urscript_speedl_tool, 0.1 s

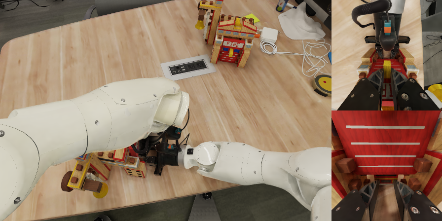R -94 727 253, -94 29 18, 19 0 98, 29. L -72 603 250, -24 97 5, -19 0 -98, 14. Camera 744, 0 86 51, 100 0 0

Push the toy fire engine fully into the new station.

speedl(in_tool([-0.014, 0.007, -0.011, -0.01, -0.03, 0.02]), a=5) # right
rq_move(173) # right
speedl(in_tool([0.009, 0.003, 0.049, 0.00, 0.00, 0.00]), a=5) # left
rq_move(255) # left
